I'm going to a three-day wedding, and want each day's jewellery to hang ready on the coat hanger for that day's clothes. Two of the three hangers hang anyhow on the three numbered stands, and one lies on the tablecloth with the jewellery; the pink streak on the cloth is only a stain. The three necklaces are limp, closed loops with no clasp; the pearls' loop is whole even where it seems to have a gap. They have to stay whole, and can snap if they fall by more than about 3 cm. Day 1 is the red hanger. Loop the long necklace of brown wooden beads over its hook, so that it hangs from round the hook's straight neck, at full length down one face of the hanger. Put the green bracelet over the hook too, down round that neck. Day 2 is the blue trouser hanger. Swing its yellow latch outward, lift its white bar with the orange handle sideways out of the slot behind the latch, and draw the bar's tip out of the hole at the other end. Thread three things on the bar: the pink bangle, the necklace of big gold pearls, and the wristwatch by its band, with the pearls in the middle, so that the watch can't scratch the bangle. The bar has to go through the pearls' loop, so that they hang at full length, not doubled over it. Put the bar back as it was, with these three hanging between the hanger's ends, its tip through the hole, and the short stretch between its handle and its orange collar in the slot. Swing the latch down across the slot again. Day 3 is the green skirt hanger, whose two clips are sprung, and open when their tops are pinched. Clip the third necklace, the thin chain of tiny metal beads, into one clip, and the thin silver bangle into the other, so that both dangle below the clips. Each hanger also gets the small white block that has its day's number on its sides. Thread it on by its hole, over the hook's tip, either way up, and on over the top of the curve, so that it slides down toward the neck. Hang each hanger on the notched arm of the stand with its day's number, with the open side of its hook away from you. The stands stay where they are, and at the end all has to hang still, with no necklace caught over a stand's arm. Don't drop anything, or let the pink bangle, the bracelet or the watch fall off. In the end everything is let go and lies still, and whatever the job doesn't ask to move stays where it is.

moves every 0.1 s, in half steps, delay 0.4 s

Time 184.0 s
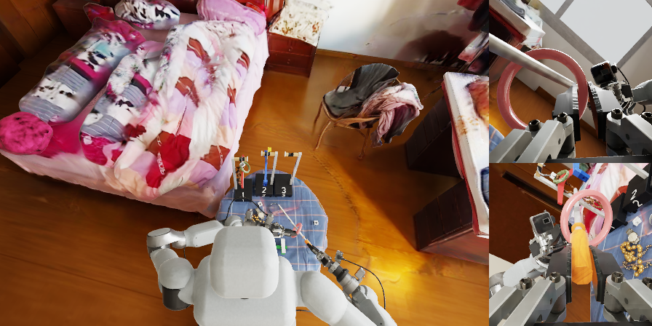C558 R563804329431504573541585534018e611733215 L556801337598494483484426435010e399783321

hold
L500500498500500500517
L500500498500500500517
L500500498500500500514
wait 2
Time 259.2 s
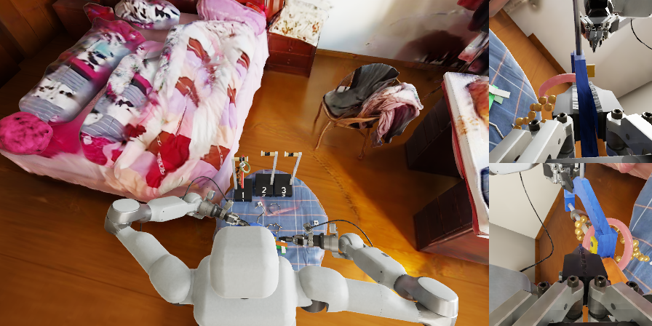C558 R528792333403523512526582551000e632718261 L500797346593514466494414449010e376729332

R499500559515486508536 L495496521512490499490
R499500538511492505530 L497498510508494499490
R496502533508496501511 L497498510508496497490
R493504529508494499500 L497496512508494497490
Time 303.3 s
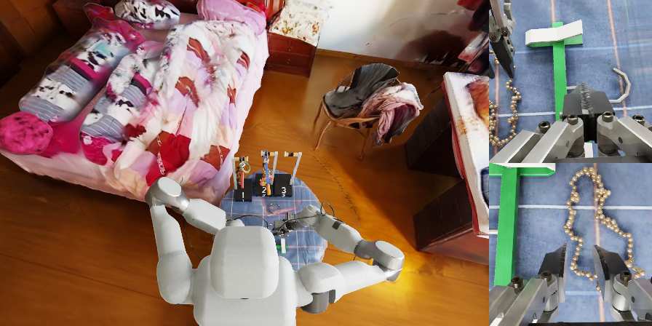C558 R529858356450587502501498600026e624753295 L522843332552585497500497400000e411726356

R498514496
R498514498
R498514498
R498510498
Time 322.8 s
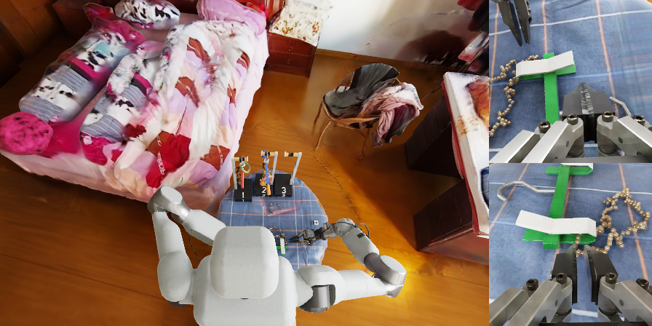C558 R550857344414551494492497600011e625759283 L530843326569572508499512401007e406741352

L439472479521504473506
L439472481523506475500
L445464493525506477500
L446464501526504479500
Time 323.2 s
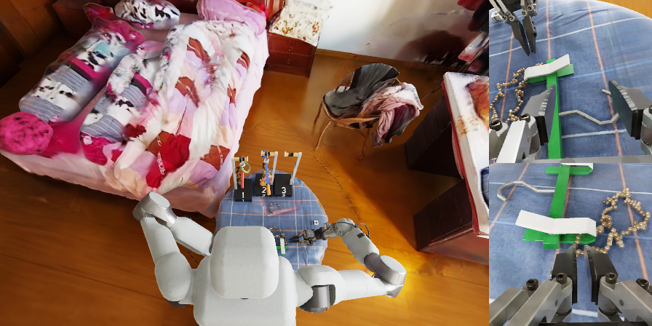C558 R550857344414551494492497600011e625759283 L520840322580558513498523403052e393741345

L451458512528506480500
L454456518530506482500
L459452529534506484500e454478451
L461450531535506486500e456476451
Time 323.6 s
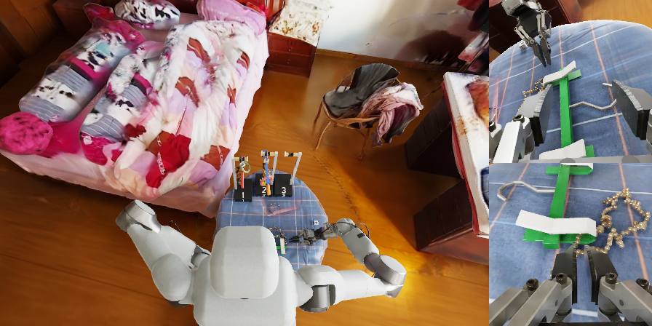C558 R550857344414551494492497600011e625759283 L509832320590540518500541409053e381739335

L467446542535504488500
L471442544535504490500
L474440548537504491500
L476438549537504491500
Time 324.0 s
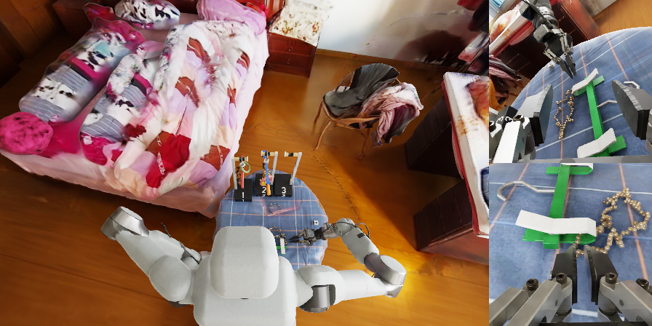C558 R550857344414551494492497600011e625759283 L501823324595525521501561421053e372734326

L478436553537504493500
L480436553539504493500
L490458535524502495500e484488472
L498484516508500499500e492500483
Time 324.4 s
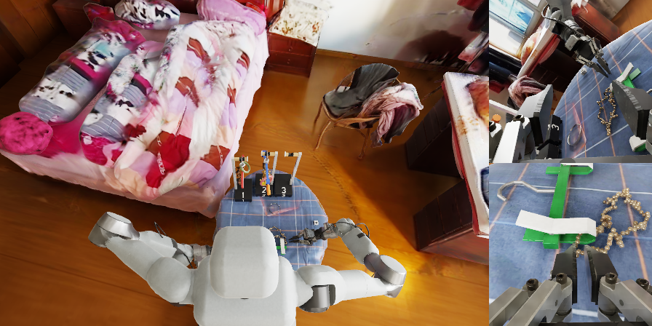C558 R550857344414551494492497600011e625759283 L495812332597513522503579439053e366729319

L502494502
L504494498
L504494498
L504494500
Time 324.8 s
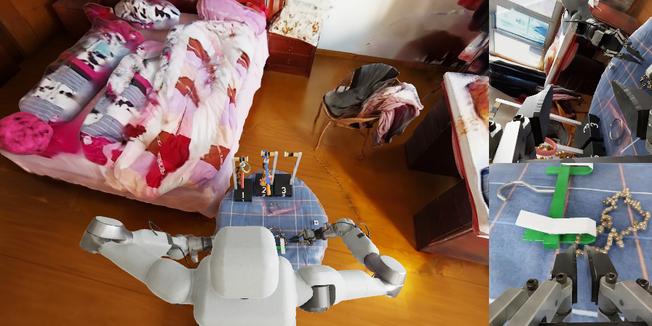C558 R550857344414551494492497600011e625759283 L492804339597507523505588453053e363725315

L504496500
L504496500
L504496500
L504496500
L504496500
L504496498
L504498498
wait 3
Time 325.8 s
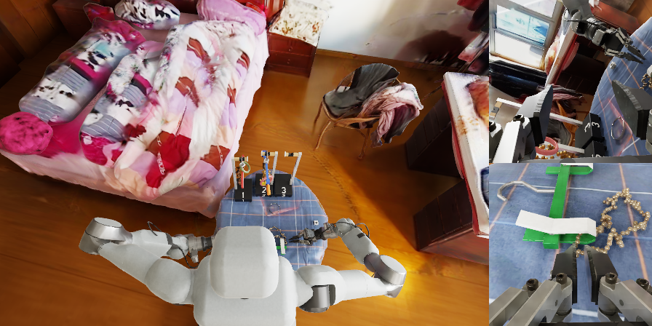C558 R550856344415552495492497600011e626755281 L492804339597507523505588453053e363725314

hold
R493466493499500494500
R488434485501500488500
R473446481504500479525
R457480477503500473525
R448494472501500472518
R450496472500500470505
R465494480502500484500
R468492484503500488500
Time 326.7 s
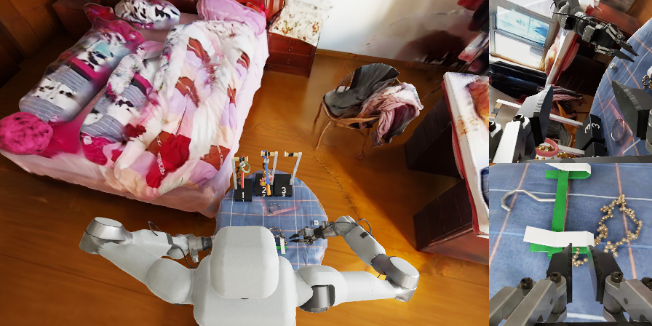C558 R548849343424564497494497600031e629747278 L492804339597507523505588453053e363725314

R478502487500502480500
R468496484500500482500
R475494491501498492500
R481498490501498494500
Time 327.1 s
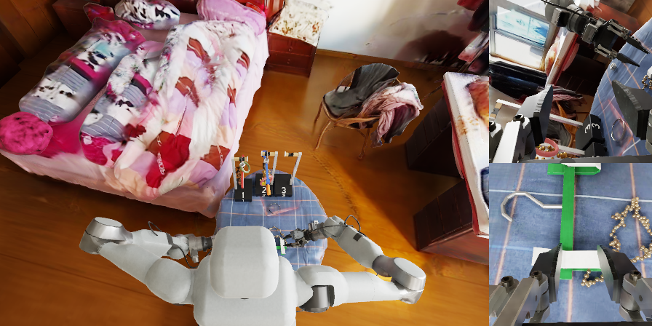C558 R543850340436576500496497600035e631742277 L492804339597507523505588453053e363725314

R485502492501500490500
R481498490501500492500
R479498493501500492500
R483500492501500492500e496518500
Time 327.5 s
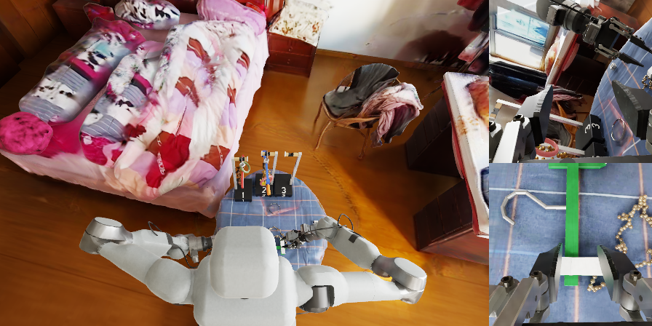C558 R539850338444583500496497600035e631742277 L492804339597507523505588453053e363725314

R479498493501500492500
R485498494
R489498495
hold
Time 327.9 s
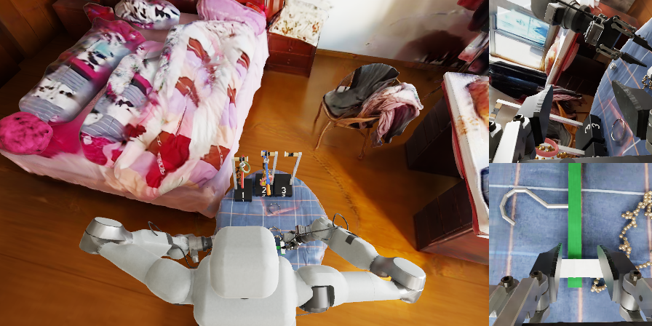C558 R537850337450587501496496600035e630743277 L492804339597507523505588453053e363725314

hold
hold
hold
hold
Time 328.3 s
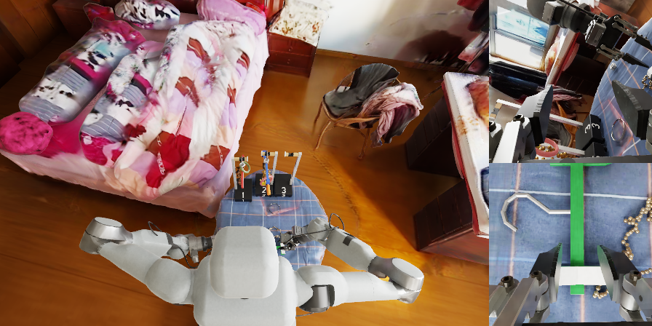C558 R536850337452588501496497600035e630746278 L492804339597507523505588453053e363725314

R488516499
R480532498
R485526496
R491524495
R490526499
R485528496
R494518497
R498516498
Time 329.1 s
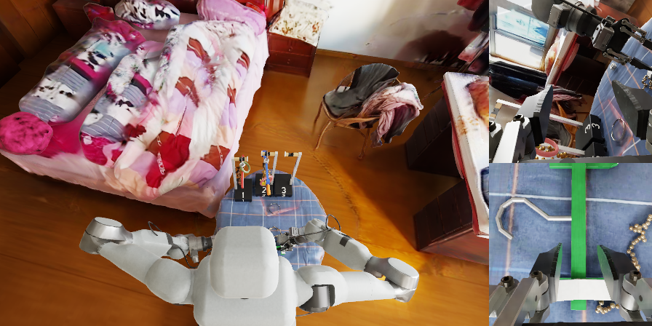C558 R532855337452588502496496600035e628750279 L492804339597507523505588453053e363725314

R496516499
R494516497
R496514497
R498514498
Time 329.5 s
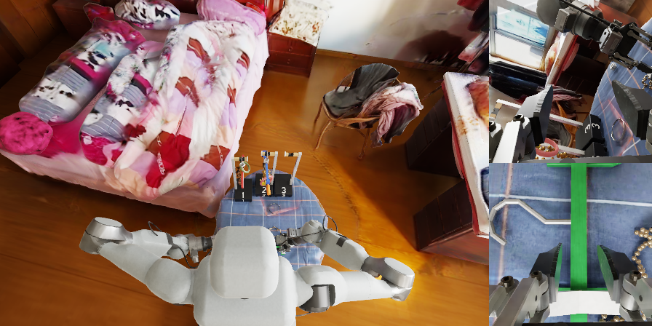C558 R530857337452588502496496600035e627753280 L492804339597507523505588453053e363725314

R496514497
R496514499
R498510496498500500464
R502506498498500500464
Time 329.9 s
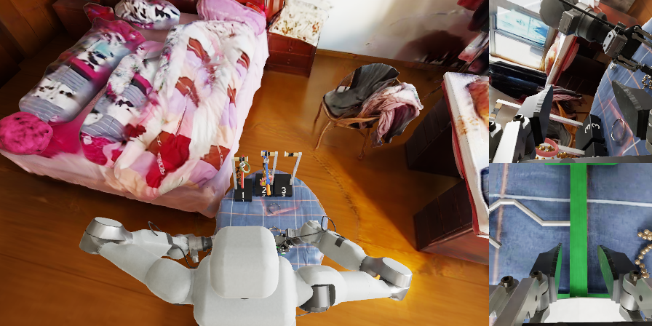C558 R529860337452588502496496600035e626755280 L492804339597507523505588453053e363725314

R502504498498500500475
R500502498500500498485
R500502498500500498485
R500502498500500500484
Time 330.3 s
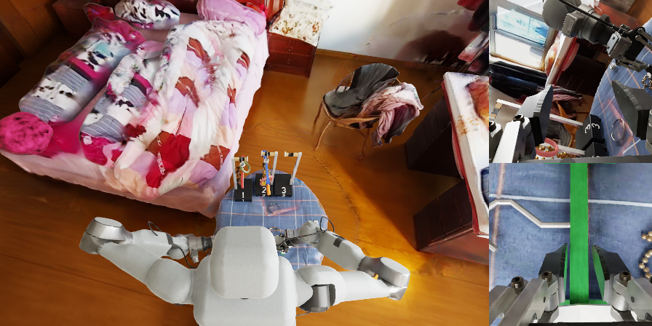C558 R528861337452588501496497600016e626756281 L492804339597507523505588453053e363725314

hold
hold
hold
hold
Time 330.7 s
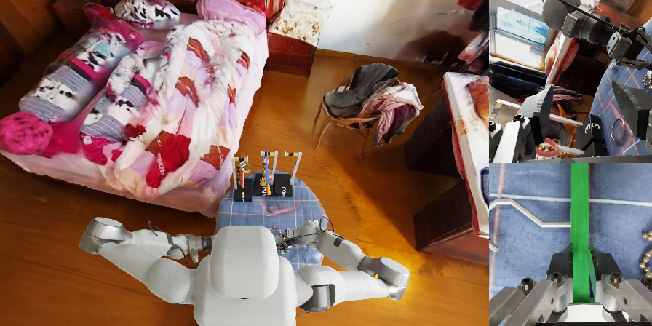C558 R528861337452588501496497600016e626756281 L492804339597507523505588453053e363725314

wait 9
R495478505
R488454514
R479434523
R476426531
R479428529502500502490
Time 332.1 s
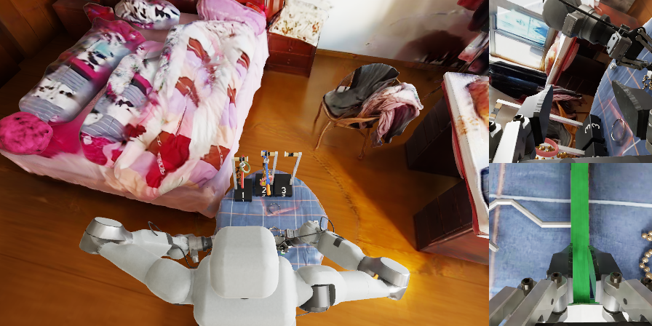C558 R528861336452588500496498600016e626756281 L492804339597507523505588453053e363725314

R481428528500500500490
R485426528496498500490
R485424528494498503490
R492424529490498501490
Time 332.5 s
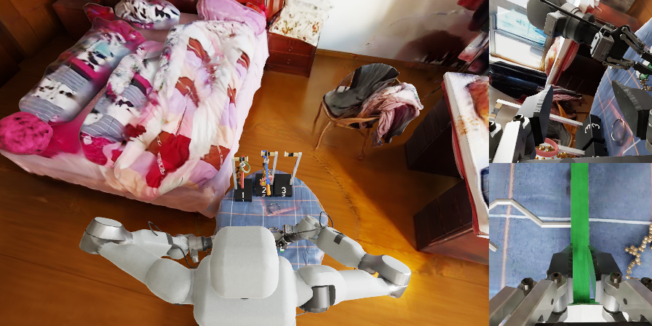C558 R525850339452588499497499600016e626755283 L492804339597507523505588453053e363725314

R497426527486498500490
R501426528482498500490
R509428527478498501490
R513430527474498499490
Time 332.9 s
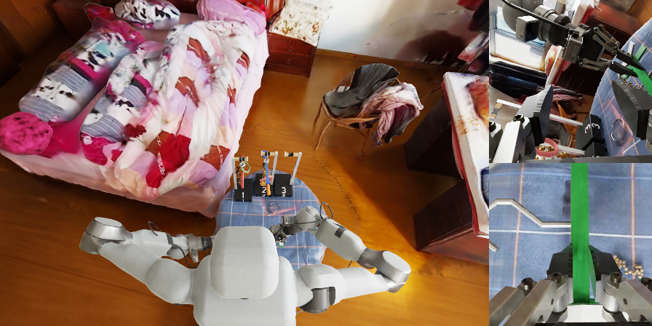C558 R524837341453588492495507600016e625754288 L492804339597507523505588453053e363725314

R515432524472498499490
R515432524472498499490e489458572
R517434524469498498490e496404581
R514460518484498498490
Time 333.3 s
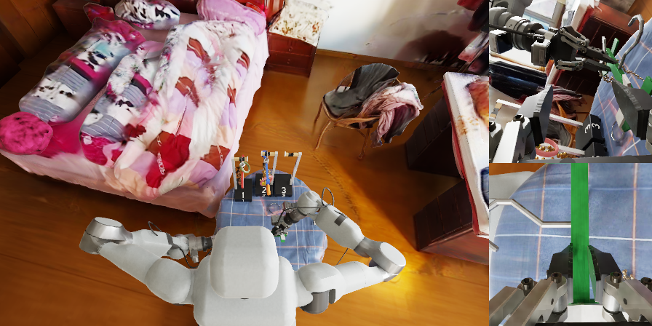C558 R526823343454585475493525597016e623753298 L492804339597507523505588453053e363725314

R512486517
R502494504
R498492502
R498492502
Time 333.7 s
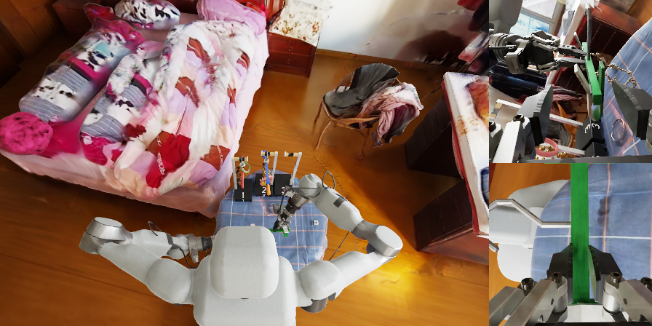C558 R528812346455579458492543590016e621745309 L492804339597507523505588453053e363725314

R498494502
R498494502
R498492502
R498492502
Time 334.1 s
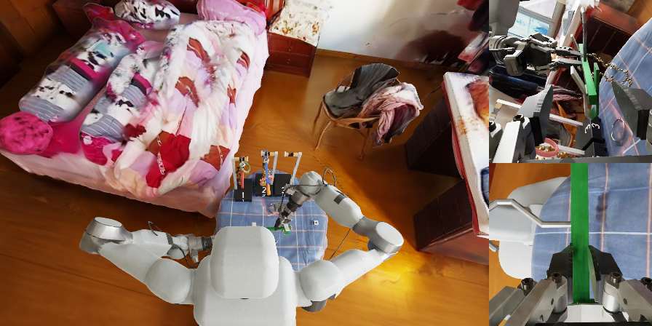C558 R529812346455579458492543590016e621743311 L492804339597507523505588453053e363725314

R498492500
R498492500
R498494502
R496494502
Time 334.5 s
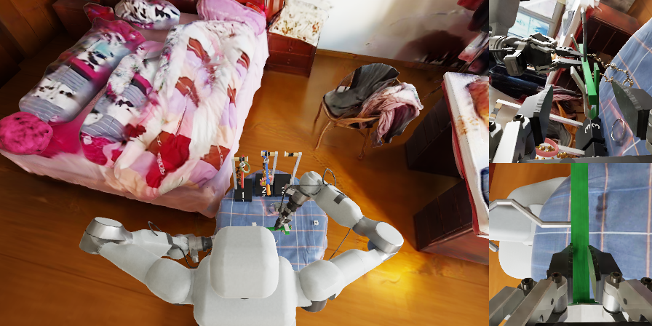C558 R529812346455579458492543590016e621743311 L492804339597507523505588453053e363725314

R496492500
R496492500
R496492500
R496492500
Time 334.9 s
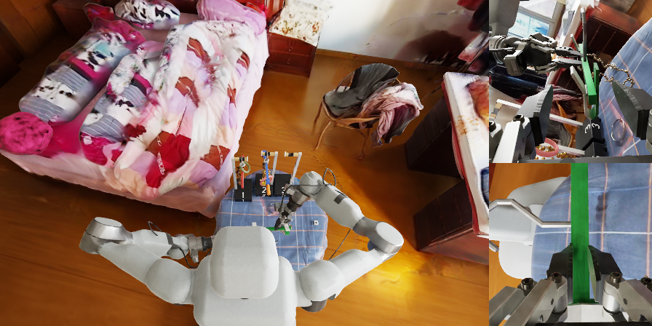C558 R529812346455579458492543590016e621743311 L492804339597507523505588453053e363725314

R496492500
R498494502
R498496502
hold
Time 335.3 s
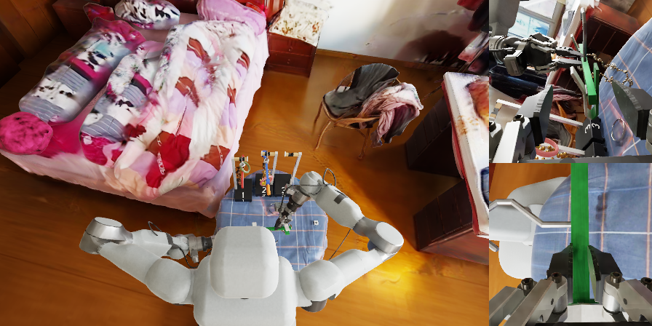C558 R529812346455579458492543590016e621743311 L492804339597507523505588453053e363725314

hold
hold
hold
hold
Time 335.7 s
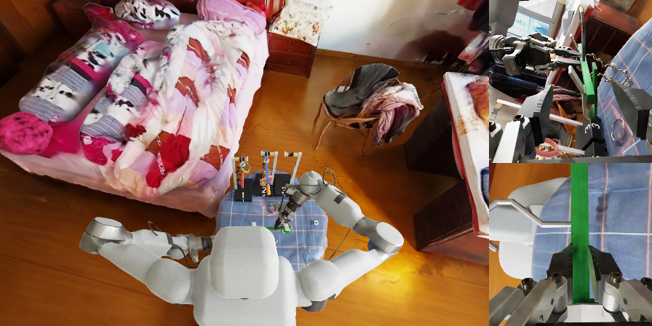C558 R529812346455579458492543590016e621743311 L492804339597507523505588453053e363725314

hold
hold
hold
hold
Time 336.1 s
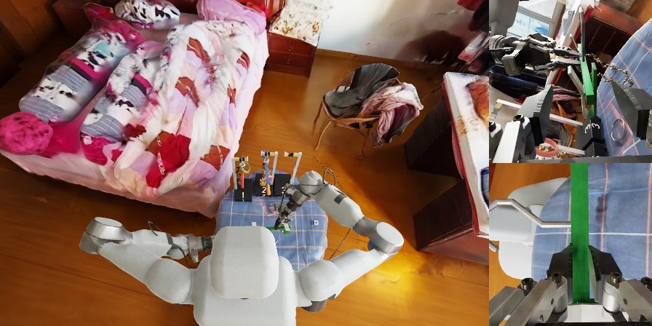C558 R529812346455579459492542590016e621743311 L492804339597507523505588453053e363725314

hold
hold
hold
hold
hold
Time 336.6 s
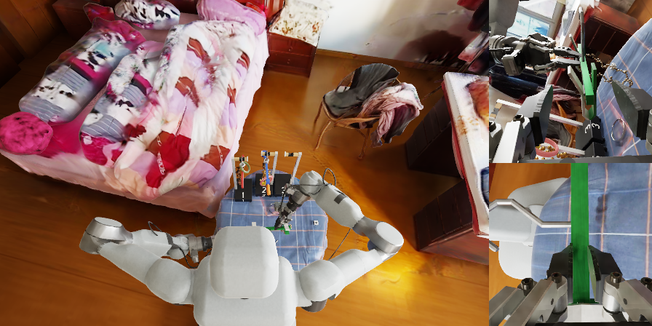C558 R529812347455579459492542590016e621743311 L492804339597507523505588453053e364726315

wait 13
L523502505
L546506511
L558506509
L551508506
L535506506
L527506505
L523506507
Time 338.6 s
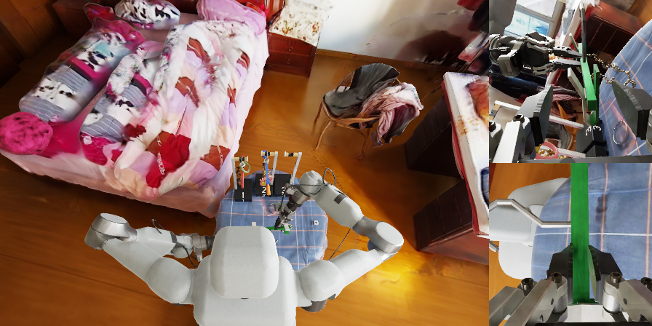C558 R529812346455579459492542590016e621743311 L500804341597507523505588453053e367728320

L523506505
L519506506
L515506504
L511504505e502510500
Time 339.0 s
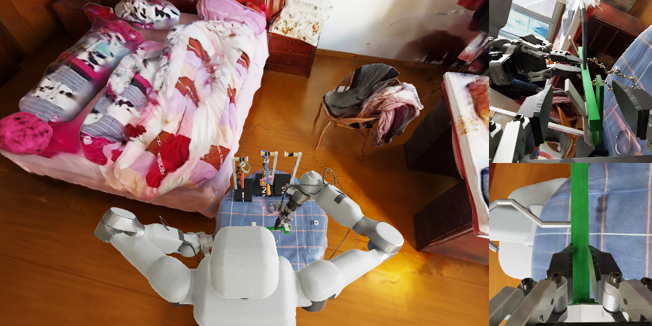C558 R529812346455579459492542590016e621743311 L506805342597507523505588453053e371731326

L504502503500500502483e498506496
L500500502500500500483
L498500502500500500487
hold
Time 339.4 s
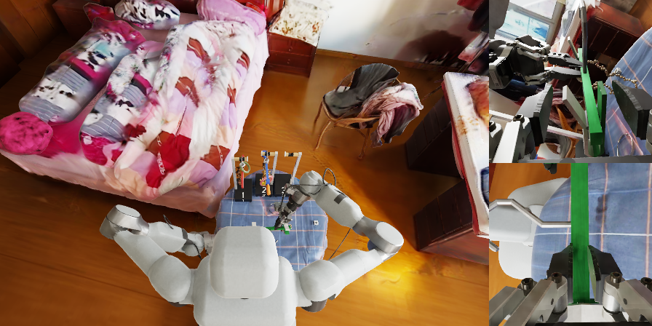C558 R529812347455579459492542590016e621743311 L510806342597507522504588453051e373733329

hold
hold
hold
L498506500500500500488
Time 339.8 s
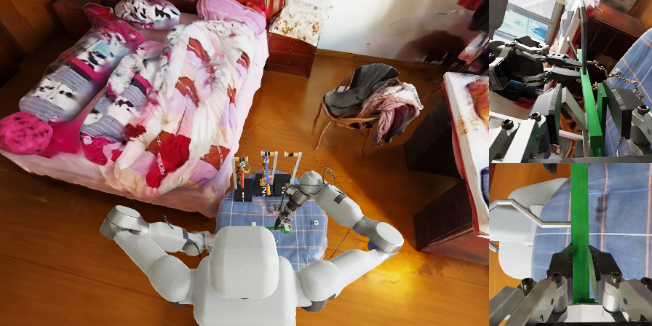C558 R529812347455579459492542590016e621743311 L510806343597507522504588453036e373733328

L500510498500500500488
L500512496500500500467
L500512496500500500471
L500506498500498500481
L500504500500498500483
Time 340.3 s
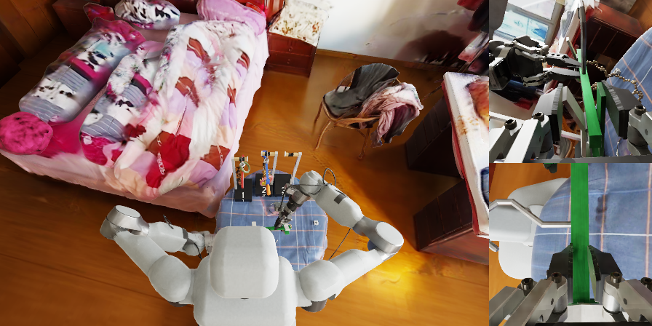C558 R529811347455579459492542590016e621743311 L510806342597507522504588453029e373733329

L500502500500500500483
L500502500500500500483
hold
hold
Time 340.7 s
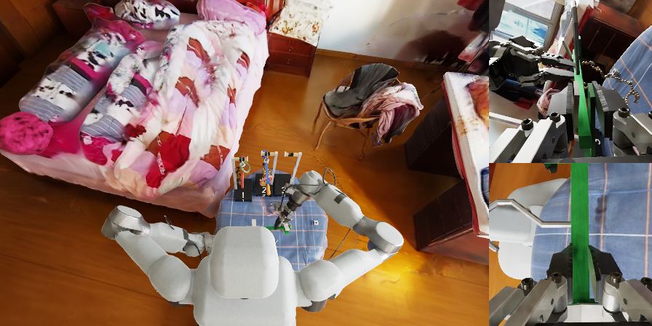C558 R529811347455579459491542590016e621743311 L510808342597507522504588453017e374734329

R500500500500500498528
R500500500500500498528
R500500500500500500525
R500500500500500500509
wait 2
